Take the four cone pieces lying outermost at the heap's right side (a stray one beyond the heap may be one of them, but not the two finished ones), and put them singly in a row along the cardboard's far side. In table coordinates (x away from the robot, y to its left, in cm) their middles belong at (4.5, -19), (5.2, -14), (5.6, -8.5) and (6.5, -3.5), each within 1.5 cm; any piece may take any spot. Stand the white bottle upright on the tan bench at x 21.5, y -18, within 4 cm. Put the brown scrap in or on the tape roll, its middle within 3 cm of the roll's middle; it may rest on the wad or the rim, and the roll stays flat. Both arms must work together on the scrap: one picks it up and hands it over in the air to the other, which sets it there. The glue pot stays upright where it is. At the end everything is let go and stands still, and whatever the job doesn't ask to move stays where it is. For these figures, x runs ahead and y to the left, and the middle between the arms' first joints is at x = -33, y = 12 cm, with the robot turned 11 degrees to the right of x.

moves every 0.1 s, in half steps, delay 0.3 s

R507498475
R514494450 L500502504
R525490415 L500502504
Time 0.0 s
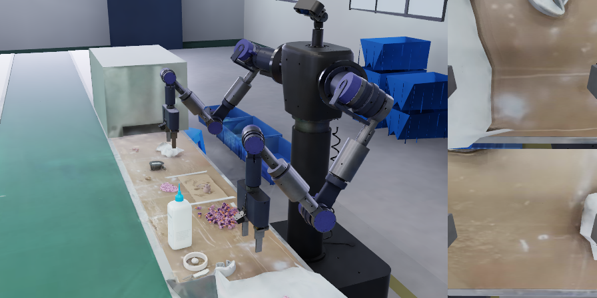C520 R436691800499600499465500594090e488677829 L521692578500600501463499593090e576678593

R534488391
R537486379
R537486377
R538486375e506486417
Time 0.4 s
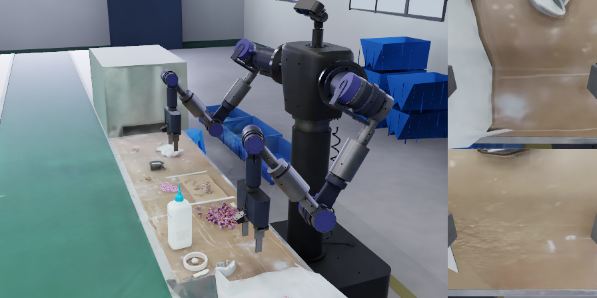C520 R442690784498600500465500594090e488677818 L521692578500600501463499593090e576678593

R540486376e507484417
R537488379
R539490378
R539492378
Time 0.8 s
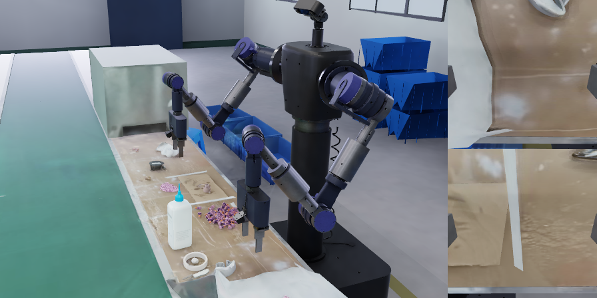C520 R451688759499600500465500594090e491675799 L521692578500600501463499593090e576678593

R537492377500502500500
R537494377500522500500
R539496378498540499500
R541500379498546499500
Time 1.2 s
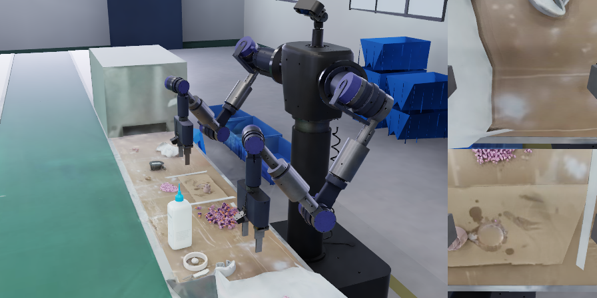C520 R458687736499600500465500594090e496671783 L521692578500600501463499593090e576678593

R539502378501548498500
R541506379501550498500e524452434
R542508377498552499500e515450444
R529506404498542499500
